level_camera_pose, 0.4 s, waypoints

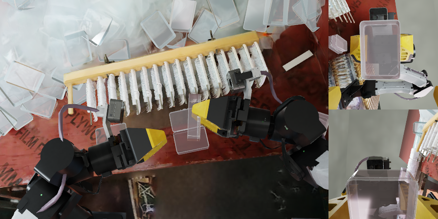R -10 662 224, -97 -10 20, -6 98 17, 58. L -85 656 172, 95 4 32, 10 -98 -17, 93. Camera 933, -11 94 33, 99 12 0
R497665306403490520494598517058 L479664293595504532510402483093

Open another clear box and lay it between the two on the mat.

R497664306403489522493598517045 L490667297596498529503401486094
